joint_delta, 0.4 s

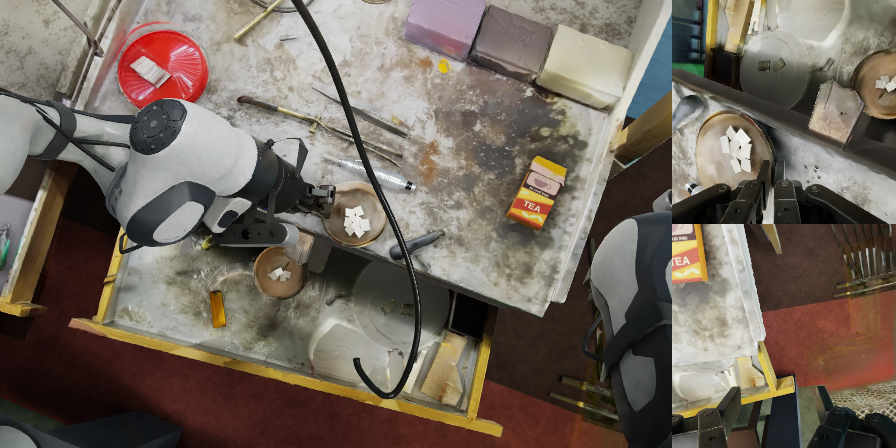R joints -7 11 -6 -123 1 125 -5, 514 -415 151, -13 2 -99, -14 -99 0, 66. L joints 27 44 -45 -129 26 175 134, 530 7 28, 12 -47 -88, -22 85 -48, 8. Camera 314 -98 968, 21 8 -97, 35 -94 0

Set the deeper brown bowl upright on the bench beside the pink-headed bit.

R500500500499500500500499 L509496495494502499501524
